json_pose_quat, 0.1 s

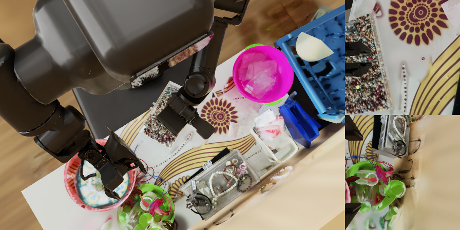R 244 -214 184, 78 15 -60, 17 -99 -3, 105. L 114 45 37, 0 1 -100, 26 -97 -1, 17. Camera 241 -74 1244, -12 8 -99, 55 84 0
{"right": {"position": [0.244, -0.214, 0.184], "rotation": [0.052, -0.893, -0.069, -0.442], "gripper": 0.105}, "left": {"position": [0.114, 0.045, 0.037], "rotation": [0.003, -0.992, -0.129, 0.002], "gripper": 0.017}}

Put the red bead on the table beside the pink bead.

{"left": {"position": [0.114, 0.046, 0.032], "rotation": [0.003, -0.992, -0.130, 0.002], "gripper": 0.018}}
